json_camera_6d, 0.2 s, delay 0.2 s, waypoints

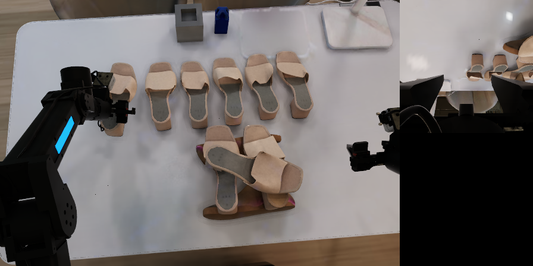R 379 30 621, -6 -22 97, -99 10 -4, 76. L -238 -60 793, 17 -3 99, -98 -9 17, 48. Camera 804, 0 -32 -95
{"right": {"position": [0.379, 0.030, 0.621], "rotation": [0.084, 0.970, 0.227, -0.994, 0.096, -0.042], "gripper": 0.076}, "left": {"position": [-0.238, -0.060, 0.793], "rotation": [-0.084, 0.996, 0.043, -0.982, -0.090, 0.167], "gripper": 0.048}}

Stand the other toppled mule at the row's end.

{"right": {"position": [0.379, 0.030, 0.621], "rotation": [0.087, 0.970, 0.225, -0.995, 0.097, -0.035], "gripper": 0.076}, "left": {"position": [-0.214, -0.069, 0.836], "rotation": [0.061, 0.998, 0.022, -0.991, 0.057, 0.124], "gripper": 0.004}}
